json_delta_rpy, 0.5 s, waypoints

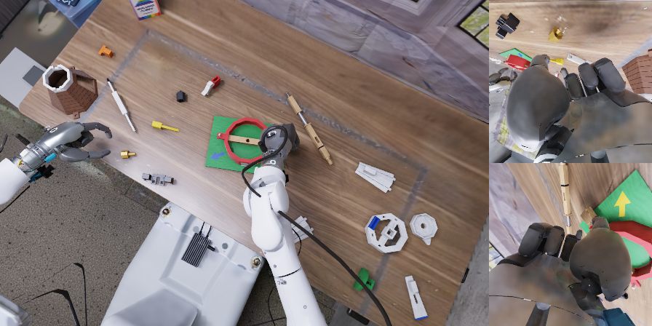R 595 -105 83, 27 -32 -91, -94 -31 -17, 34, tips -38 -145 237, -36 -187 239, -13 -152 139, 9 -147 136, 26 -157 126. L 354 340 87, 32 -58 -75, 88 48 1, 35, tips -37 137 239, -36 180 238, -12 143 142, 9 141 144, 23 151 131. Camera 318 -134 956, 20 11 -97, 48 -88 0

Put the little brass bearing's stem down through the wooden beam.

{"right": {"position": {"x": 0.0, "y": -0.1, "z": -0.2}, "grip": 0.39, "thumb": {"thumb_x": 0.1, "thumb_y": -0.2, "thumb_z": -0.1}, "index": {"index_x": 0.2, "index_y": 0.5, "index_z": -0.1}}, "left": {"position": {"x": -15.3, "y": 15.3, "z": -7.7}, "rotation": {"roll": 0.8, "pitch": 0.7, "yaw": -0.1}, "grip": 0.40, "thumb": {"thumb_x": 0.0, "thumb_y": 0.1, "thumb_z": 0.0}, "index": {"index_x": 0.1, "index_y": -0.2, "index_z": 0.0}}}
